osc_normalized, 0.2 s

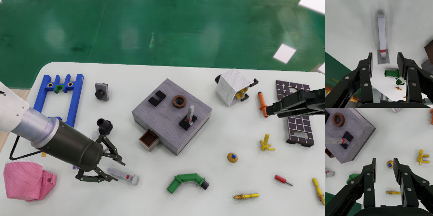R 465 -258 225, 27 36 -89, 1 -93 -38, 29. L 356 147 64, -14 -45 -88, 93 -37 4, 41. Camera 238 -3 651, 49 4 -87, 2 -100 -3

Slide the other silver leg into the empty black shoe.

[-0.004, -0.002, -0.003, -0.003, 0.004, 0.000, 0.36, 0.004, 0.012, -0.035, 0.042, 0.040, 0.054, 0.15]
